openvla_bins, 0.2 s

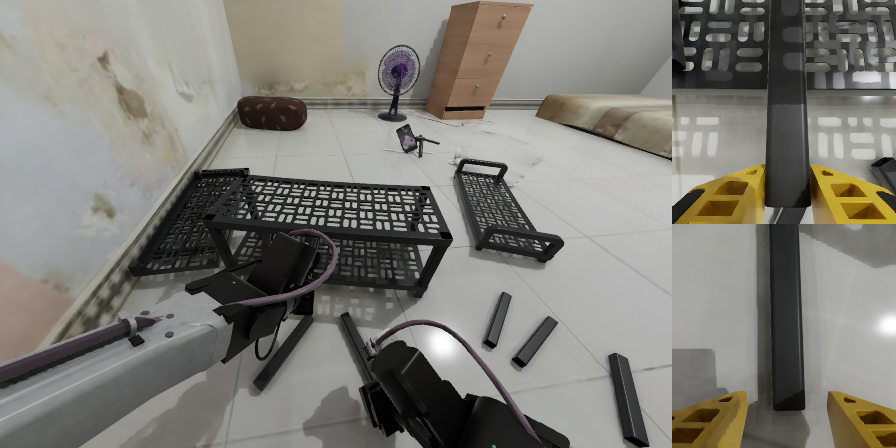R 88 305 417, -22 34 91, 92 -24 31, 46. L -88 143 479, 3 17 98, 100 7 -5, 22. Camera 547, 3 -76 -65

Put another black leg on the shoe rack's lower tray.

128 129 128 128 128 128 125 129 128 128 129 129 129 0
